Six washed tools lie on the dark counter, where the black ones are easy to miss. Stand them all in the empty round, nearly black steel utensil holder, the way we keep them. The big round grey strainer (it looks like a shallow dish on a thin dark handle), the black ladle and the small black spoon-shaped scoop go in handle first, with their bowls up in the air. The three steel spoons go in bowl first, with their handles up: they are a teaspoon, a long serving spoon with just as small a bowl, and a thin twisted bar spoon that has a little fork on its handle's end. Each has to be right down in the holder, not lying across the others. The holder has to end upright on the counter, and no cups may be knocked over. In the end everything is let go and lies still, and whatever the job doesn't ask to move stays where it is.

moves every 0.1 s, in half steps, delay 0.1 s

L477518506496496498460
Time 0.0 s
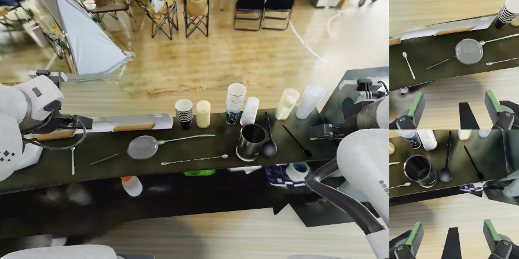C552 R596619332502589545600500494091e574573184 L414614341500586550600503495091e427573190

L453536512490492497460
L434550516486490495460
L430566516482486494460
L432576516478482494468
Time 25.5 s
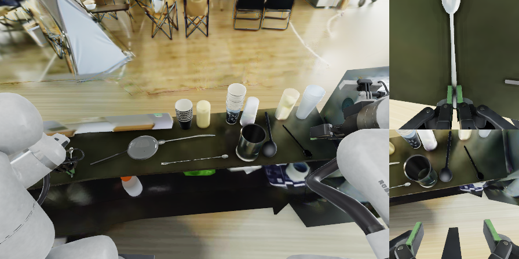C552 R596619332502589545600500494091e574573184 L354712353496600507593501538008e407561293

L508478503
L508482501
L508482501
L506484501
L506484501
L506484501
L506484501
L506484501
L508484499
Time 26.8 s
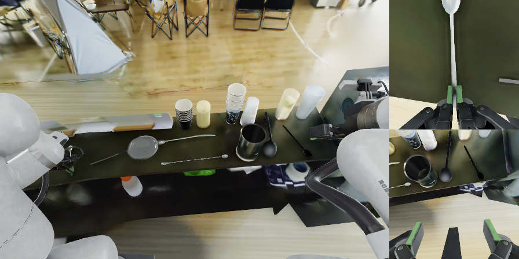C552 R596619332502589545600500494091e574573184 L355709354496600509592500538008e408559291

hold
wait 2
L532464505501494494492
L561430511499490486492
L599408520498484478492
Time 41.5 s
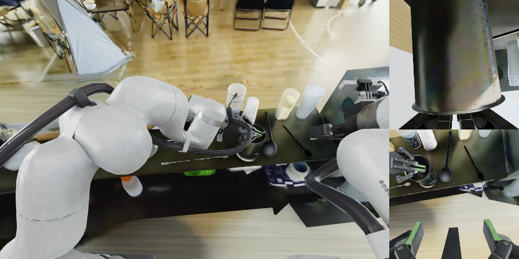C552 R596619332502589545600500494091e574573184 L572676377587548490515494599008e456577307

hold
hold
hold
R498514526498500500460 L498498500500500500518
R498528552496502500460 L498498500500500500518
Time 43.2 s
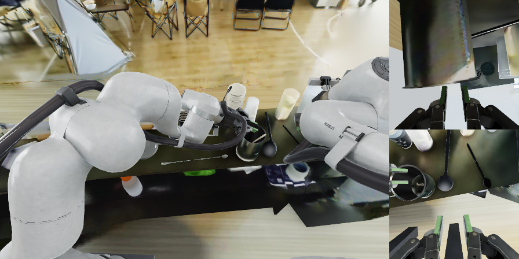C552 R595641358503594533600500492036e579549223 L565669383589546493512492599026e451573306

R487566579490506503500 L406444476496504506500
R488554569492506503500 L416454473496506506500
R488560571492506503500 L412454470496506506500
R488564573492506505500 L410452468496506506500
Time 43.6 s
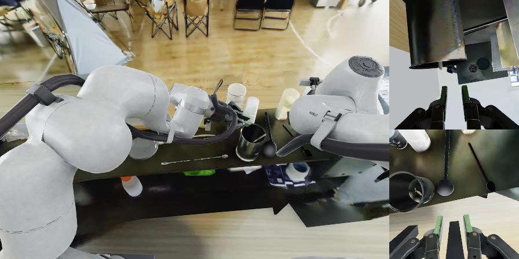C552 R595649366503596528599499490036e580547238 L556662385589545494511491599026e446568302

R485570577492506505500 L402450470494506505500
R486558567494506503500 L414458469493506507500
R488562567492506503500 L410458468493506507500
R488566569492506503500 L408456468493504507500
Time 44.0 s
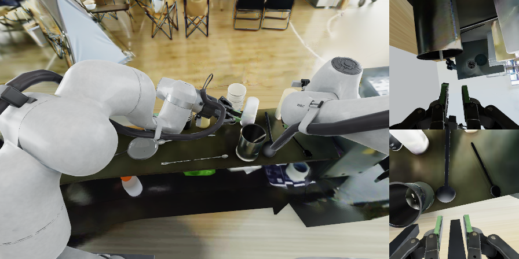C552 R595658374503597523599500489036e580547252 L545655386589545495511490599026e442563298

R488572575492506503500 L402452468491504507500
R486562565494506503500 L417460467491504507500
R486566565492508503500 L413460466491504507500
R486570565492508503500 L411458466492504505500
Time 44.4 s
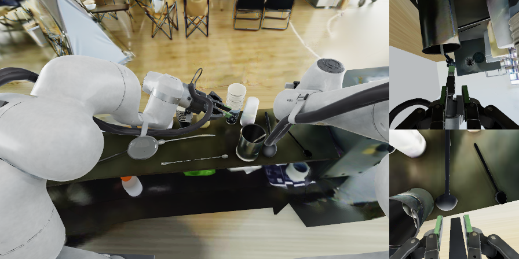C552 R594668381503598518599499487036e580549266 L535649387589545495511489599026e438559293

R486576569490508503500 L403456466492504505500
R487564559492506503500 L417464467492504505500
R487570559492506503500 L415462465491504507500
R487576557492506503500 L413460464489504507500
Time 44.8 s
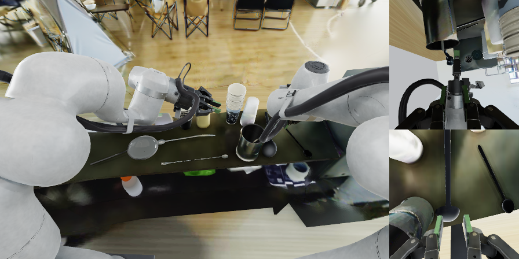C552 R594676388503599514599499486036e580553277 L525644388589545495511488599026e434556290

R487582559492508503500 L407456464489502507500
R486568549494506503500 L419464465490502505500
R487546537498506504500 L417464465490502505500
R488522525500504504500 L415462465490502505500
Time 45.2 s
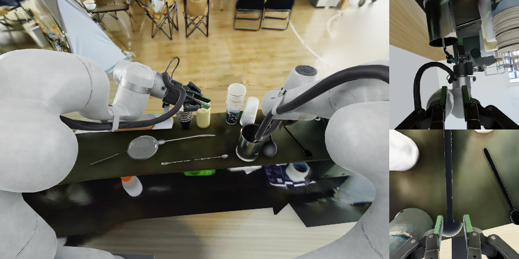C552 R594688394503600509599498485036e580559288 L513637388590544496510489599026e431554285

R489504517502504504500 L409460464489502507500
R487496513502504504500 L421466465491502507500
R487496509 L427470464491504507500
R488498505 L437474463490504505500
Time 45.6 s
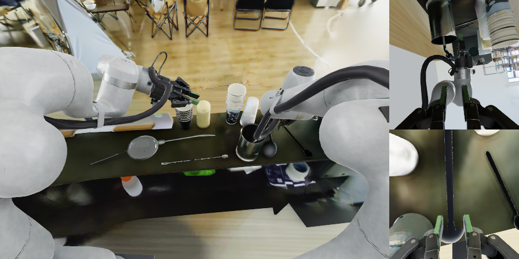C552 R594689396503600509599498485036e580560291 L502632388589545496510488599026e429552282

R488500503 L445478463490504505500
R488500503 L449482464490502505500
R488500503 L455486464489502507500
R488500503 L461488465489502507500
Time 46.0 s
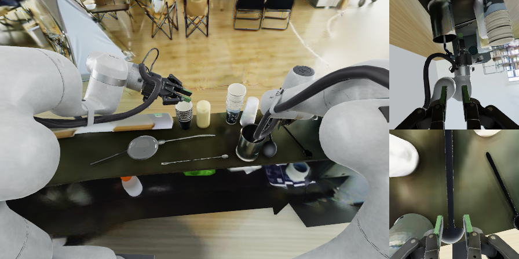C552 R593689396503600510599499484036e580560291 L496629388590544497510488599026e427551280

R490500503 L467490463489504507500
R494500501 L469490463490504505500
L469490465490504505500
L467490465490502505500
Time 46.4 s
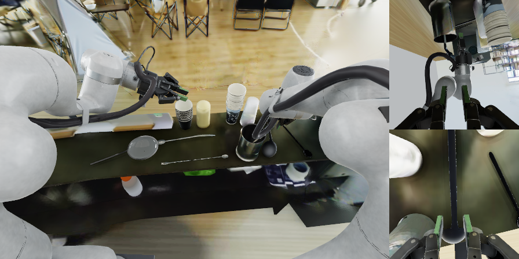C552 R592688396502599510599500483036e580560291 L494627388590544496510488599026e427551279

L471492467490502505500
L477496466490502505500
L483498466489504507500
L485500465489504507500
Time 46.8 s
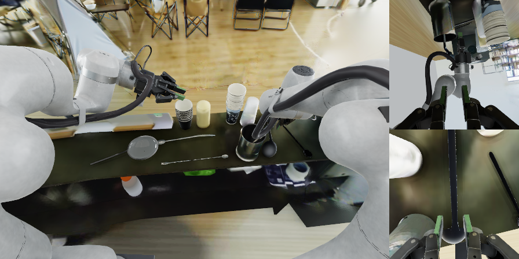C552 R592689396502600510599500483036e580560291 L492626388590544497510488599026e426551278

L487500465489504507500
L487498467488504505500
L487498467488504505500
L487498467490502505500
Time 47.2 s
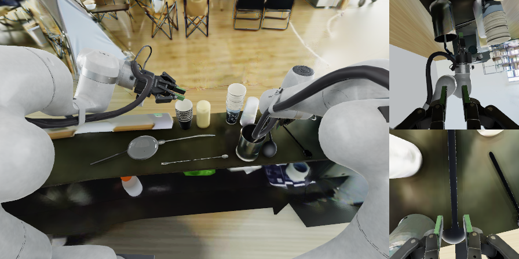C552 R592689397502600510599500483036e580560291 L492626388590544496510488599026e426551278

L487500469490502505500
L485500469490502505500
L485500469490502505500
L485500469490502505500
L487500469490502505500
L487500469490502505500
L488498473492502505500
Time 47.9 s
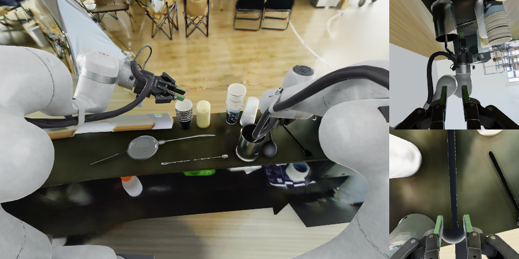C552 R592689396502600509599500483036e580560291 L491626387589545495510489599026e426551278

L490500475492502505500
L490500475494502505500
L492500475494502505500
L492500477494502503500
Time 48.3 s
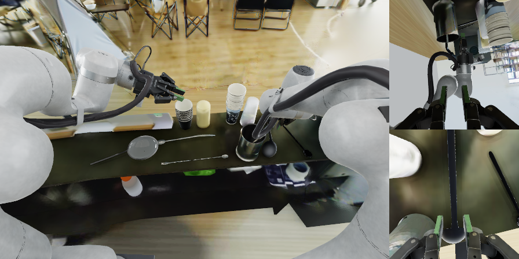C552 R592689396502600509599500483036e580560291 L491626387589545495510490599026e426551278

L492500477494502503500
L492500477494502503500
L492500477494502503500
L492500477494502503500
L492500481494502503500
L495500486
L499500492
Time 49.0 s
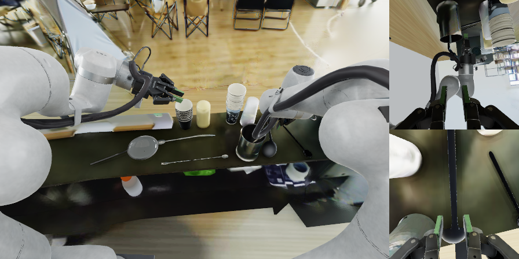C552 R592689396502600509599500483036e580560291 L490626384589546493511492599026e426550277

L502502496
hold
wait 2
R500502502514502501500
R502504504528504504500
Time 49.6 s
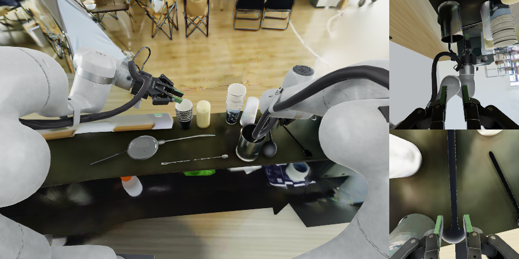C552 R592689397502600510599500483036e581560291 L490626384588546493511493599026e426550276

R501508506540506507500
R502508498545504508500
R503526488538502505500
R506536482528500502500
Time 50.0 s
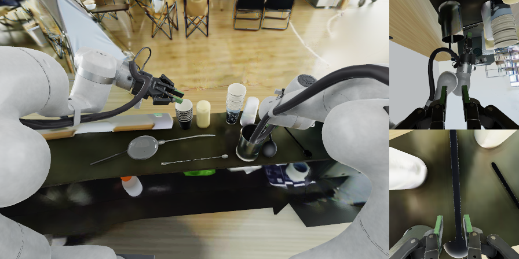C552 R592691400497596528598509480036e582561291 L490626384588546493512493599026e426550276

R506538482520500500500
R505540490514500497500
R506538495508498497500
R506534497506498497500
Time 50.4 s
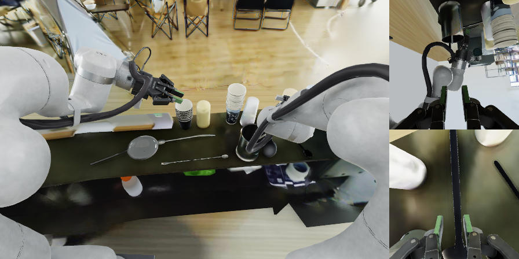C552 R592697398496594534597511480036e584562293 L490626384588546493512493599026e426550276

R506530499506498497500
R508522501506498497500
R506520501506498497500
R506518503506498497500
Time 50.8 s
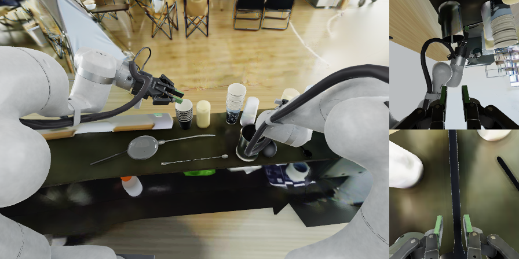C552 R592701397496594534597511480036e585564295 L490626384588546493512493599026e426550276

R508516503506498497500
R508516503506498497500
R508514505506498497500
R508508505506498497500
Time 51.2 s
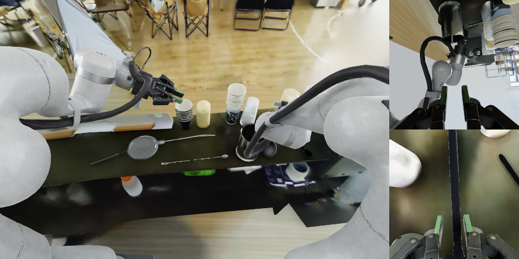C552 R592703397496594534597511480036e586565296 L490626384588546493512493599026e426550276

R508504505506498497500
R508502505506498497500
R508500505506498497500
R508500505506498497500
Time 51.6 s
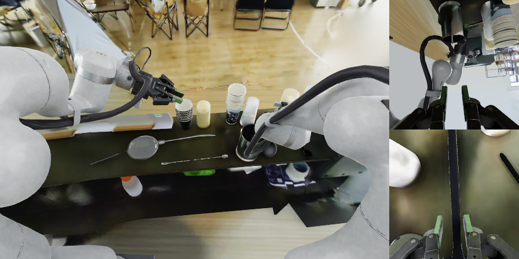C552 R592704397496594534597512480036e586565297 L490626384588546493512493599026e426550276

R508500505506498497500
R508500505506498495500
R508500505506498495500
R508502505504498494500
R508502505504498496500
R508502505504498496500
R508502505504498496500
R508502503504498496500
R506502503504498496500
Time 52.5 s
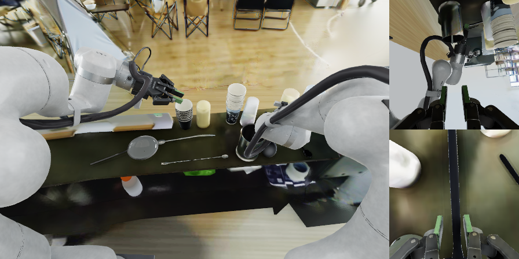C552 R592704398496594534597512480036e587565297 L490626384588546493512493599026e426550276

R506500503504500496500
R506500503504500496500
R506500503504500496500
R506500503504500496464
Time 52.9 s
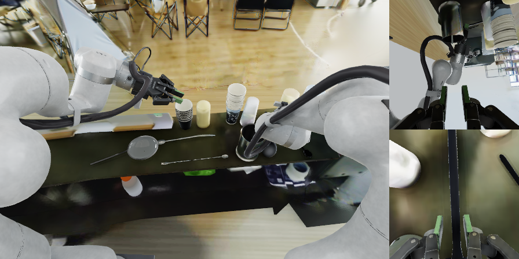C552 R592704398496594534597512480036e587566297 L490626384588546493512493599026e426550276

R506500503504500496464
R506500503504500496468
R504502500502498496478
R502502498502498496487
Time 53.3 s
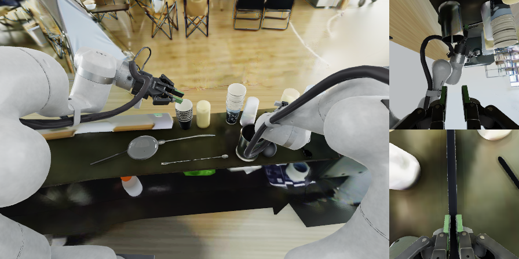C552 R592704398496593536597511480013e587566297 L490626384588546493512493599026e426550276

R502502496500500498487
R502502496500500498487
R503502494
R503502494
R503502494
R503502494
R513458489495492492490
R524414482487484485490
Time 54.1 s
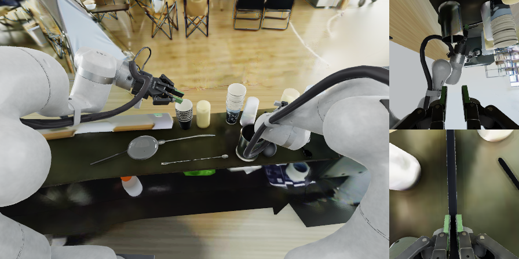C552 R593704398497593536598510481013e585564296 L490627384588546493512493599026e426550276

R526372474480476478490
R523340466472470476490
R520324458468470477490
R521324448466470475490
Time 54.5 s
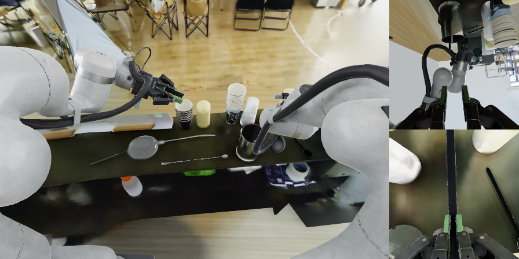C552 R596687397503596527600498496013e581558287 L490627384588546493512493599026e426550276

R521328444466472475490
R521334442466472475490
R517338441464470475490
R515340441462468475490
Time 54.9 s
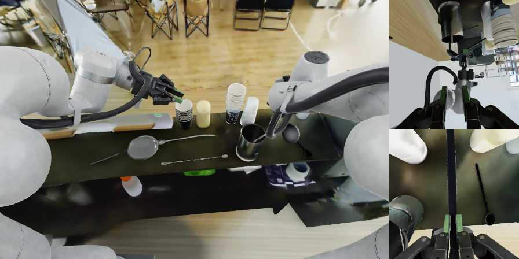C552 R597663391510599513598488513013e580552274 L490627384588546493512493599026e426550276

R511344443462466475490
R505348444462466475490
R497360446460466475490
R490368447460466477490
